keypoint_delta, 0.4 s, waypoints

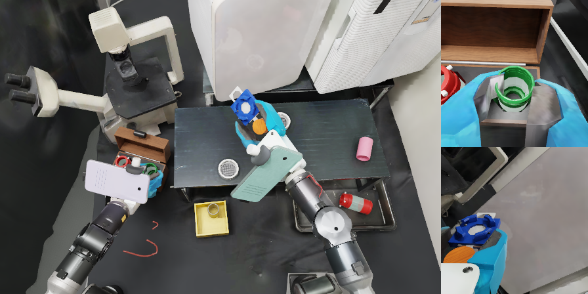R 71 597 339, -43 13 89, 53 -76 37, 63. L -217 830 280, 20 63 75, 97 -1 -25, 33. Camera 910, 0 92 40, 100 0 0

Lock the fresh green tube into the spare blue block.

R500500500522469516479531485 L498414500469500508533500491
